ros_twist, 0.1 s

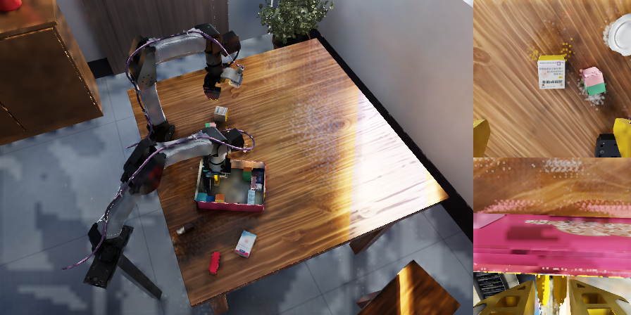R 271 141 24, -5 6 -100, 98 19 -4, 21. L 204 433 173, 9 0 -100, 0 -100 0, 93. Camera 495 -430 1084, -14 53 -84, 97 24 -1

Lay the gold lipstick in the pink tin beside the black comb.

right_twist: {linear: {x: -0.036, y: -0.015, z: -0.004}, angular: {x: -0.04, y: 0.00, z: -0.02}}
right_gripper: {position: 0.015}
left_twist: {linear: {x: 0.000, y: 0.000, z: 0.000}, angular: {x: 0.00, y: 0.00, z: 0.00}}
left_gripper: {position: 0.093}
